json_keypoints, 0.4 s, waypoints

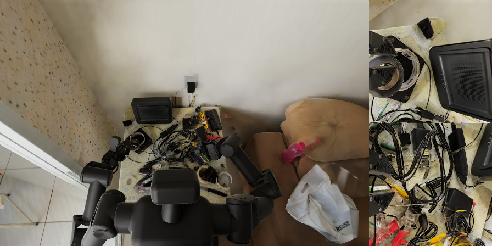R 447 -93 52, 41 35 -84, 53 -84 -9, 30. L 439 299 88, 75 -22 -62, -28 -96 0, 19. Camera -87 -43 1302, 48 2 -87, 3 -100 0
{"right": {"points": [397.4, -134.5, 153.3, 433.6, -72.1, 54.2, 459.9, -113.8, 49.9]}, "left": {"points": [348.7, 326.0, 162.0, 433.7, 280.7, 87.9, 444.7, 318.1, 87.9]}}

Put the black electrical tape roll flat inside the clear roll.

{"right": {"points": [396.7, -134.7, 153.1, 432.7, -71.5, 54.4, 459.4, -113.9, 49.9]}, "left": {"points": [378.8, 324.7, 163.0, 465.8, 286.8, 89.0, 471.7, 305.9, 88.9]}}
